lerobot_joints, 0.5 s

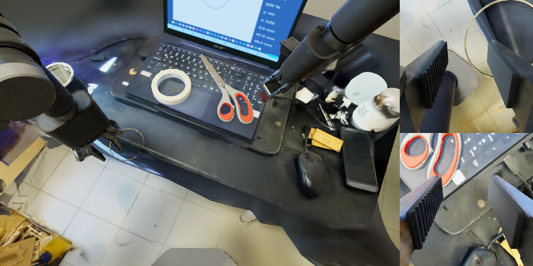R joints -10 71 9 -70 75 79 21, 590 -185 132, 21 12 -97, 50 -87 -1, 42. L joints -120 -96 135 -91 -19 115 -91, 491 190 35, 0 -1 -100, 65 -76 1, 37. Camera 307 -27 546, 41 0 -91, 0 -100 0
{"right_j1.pos": -9.6, "right_j2.pos": 71.0, "right_j3.pos": 9.0, "right_j4.pos": -70.3, "right_j5.pos": 74.8, "right_j6.pos": 79.2, "right_j7.pos": 21.0, "right_grip.pos": 56, "left_j1.pos": -120.0, "left_j2.pos": -96.0, "left_j3.pos": 134.5, "left_j4.pos": -90.7, "left_j5.pos": -18.7, "left_j6.pos": 115.1, "left_j7.pos": -91.2, "left_grip.pos": 49}

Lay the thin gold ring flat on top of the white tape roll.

{"right_j1.pos": -9.6, "right_j2.pos": 71.0, "right_j3.pos": 9.0, "right_j4.pos": -70.3, "right_j5.pos": 74.8, "right_j6.pos": 79.2, "right_j7.pos": 21.0, "right_grip.pos": 58, "left_j1.pos": -119.0, "left_j2.pos": -94.5, "left_j3.pos": 136.0, "left_j4.pos": -89.3, "left_j5.pos": -18.8, "left_j6.pos": 111.8, "left_j7.pos": -91.4, "left_grip.pos": 50}
